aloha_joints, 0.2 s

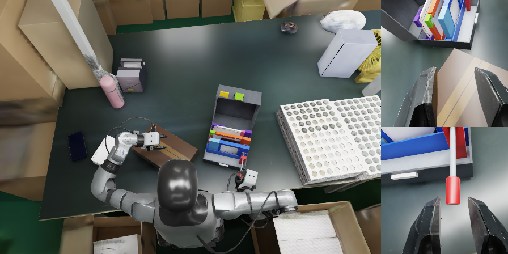R joints 2 -97 83 -42 81 -57 -28, 154 -249 74, 73 -3 -68, -27 -93 -26, 26. L joints -54 75 -22 -15 -41 24 -65, 278 78 238, 15 -82 -55, -95 2 -30, 36. Camera -131 -30 1120, 47 0 -88, -5 -100 -2
[-0.938, 1.304, -0.389, -0.270, -0.721, 0.426, -1.128, 0.46, 0.038, -1.686, 1.447, -0.733, 1.420, -0.989, -0.488, 0.32]

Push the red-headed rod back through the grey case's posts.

[-0.938, 1.304, -0.389, -0.270, -0.721, 0.426, -1.128, 0.46, 0.053, -1.707, 1.462, -0.760, 1.407, -0.999, -0.488, 0.32]
